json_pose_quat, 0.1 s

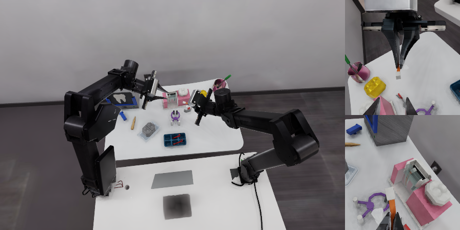R 323 -102 174, 54 69 -48, 84 -49 24, 4. L 343 11 240, -19 -90 -39, -87 34 -36, 22. Camera -115 12 931, 46 -3 -89, -10 -100 -2
{"right": {"position": [0.323, -0.102, 0.174], "rotation": [0.159, -0.715, -0.481, -0.482], "gripper": 0.004}, "left": {"position": [0.343, 0.011, 0.240], "rotation": [0.352, 0.384, -0.740, 0.425], "gripper": 0.022}}

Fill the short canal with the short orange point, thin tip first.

{"right": {"position": [0.316, -0.081, 0.208], "rotation": [0.169, -0.690, -0.455, -0.537], "gripper": 0.000}, "left": {"position": [0.341, 0.011, 0.241], "rotation": [0.360, 0.382, -0.738, 0.424], "gripper": 0.023}}
